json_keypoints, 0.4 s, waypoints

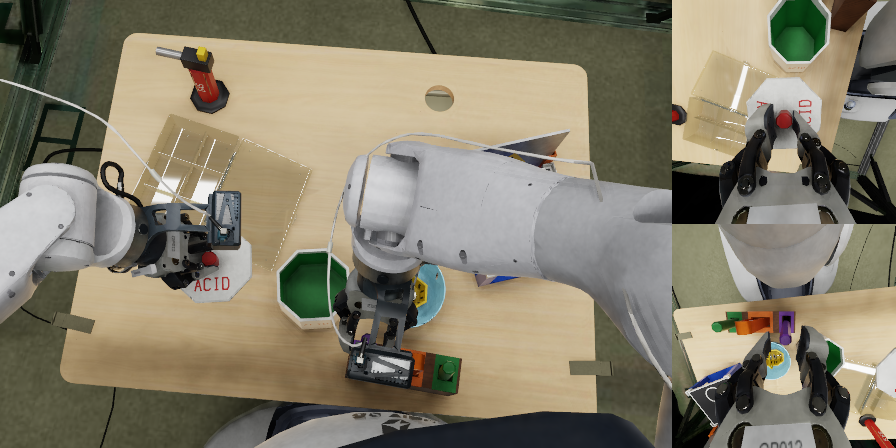R 233 17 176, -50 5 -87, 10 100 0, 36. L 326 234 154, 7 -51 -86, -99 -15 0, 21. Camera 125 50 1030, 29 2 -96, 8 -100 0
{"right": {"points": [292.3, 11.3, 280.2, 229.9, -10.6, 176.2, 235.4, 44.9, 176.2]}, "left": {"points": [317.2, 295.0, 256.5, 305.4, 230.8, 153.7, 346.3, 236.8, 153.5]}}

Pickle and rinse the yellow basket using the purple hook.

{"right": {"points": [309.1, -31.2, 298.0, 247.6, -52.8, 193.4, 253.2, 3.3, 193.7]}, "left": {"points": [313.7, 230.5, 247.3, 312.0, 167.1, 145.0, 331.8, 169.8, 144.9]}}
